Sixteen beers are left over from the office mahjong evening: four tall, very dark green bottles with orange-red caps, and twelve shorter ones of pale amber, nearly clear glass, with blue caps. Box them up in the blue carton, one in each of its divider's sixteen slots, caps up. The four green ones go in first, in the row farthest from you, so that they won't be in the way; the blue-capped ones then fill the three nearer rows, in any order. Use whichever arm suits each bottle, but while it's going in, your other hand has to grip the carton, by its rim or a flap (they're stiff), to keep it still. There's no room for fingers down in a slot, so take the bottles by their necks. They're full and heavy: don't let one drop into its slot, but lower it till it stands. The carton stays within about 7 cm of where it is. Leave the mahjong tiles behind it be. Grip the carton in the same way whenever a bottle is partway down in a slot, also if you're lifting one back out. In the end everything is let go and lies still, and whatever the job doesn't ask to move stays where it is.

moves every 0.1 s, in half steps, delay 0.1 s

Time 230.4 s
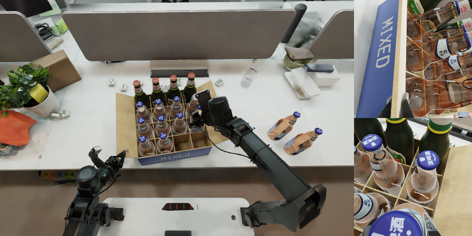C561 R520671353467568566589499545041 L444688314542535584556418506004

R498526504
R499530503
R500530500
R498524501
R499516503
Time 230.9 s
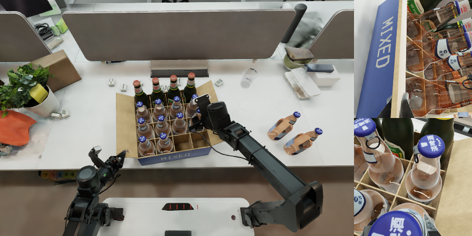C561 R520676353467567567589499545041 L444688314542535584556418506004

R498514504
R499518503
R498522501
R500524500
R499518503
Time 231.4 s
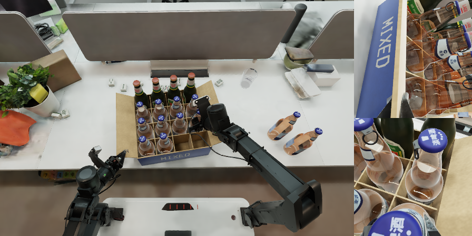C561 R520678353467566567589499545041 L444688314542535584556418506004

R499512503
R499510503
R499508503
R500510500
R500510500
